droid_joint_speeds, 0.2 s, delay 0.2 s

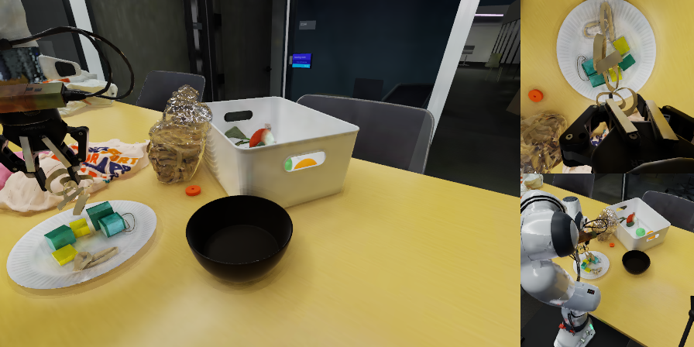R joints 14 -21 14 -155 6 136 -28, 350 176 100, 2 -2 -100, -78 63 -3, 44. Camera 170 -333 332, 78 42 -47, 48 -88 1

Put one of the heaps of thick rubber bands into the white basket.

[0.01, -0.01, -0.01, -0.01, 0.00, 0.01, 0.00, 0.96]
